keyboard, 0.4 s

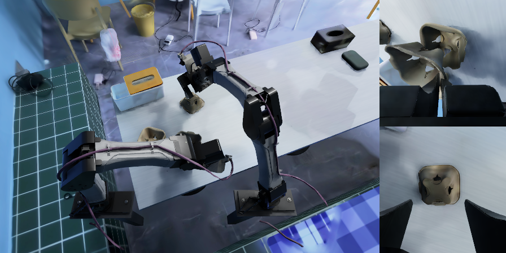R 27 752 606, -38 83 41, 76 3 65, 87. L -3 742 297, 14 89 42, -15 44 -88, 2. Camera 858, 1 87 49, 100 -1 0

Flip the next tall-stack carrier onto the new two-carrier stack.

R> f3 w1 L> d1 r2 w1 x2
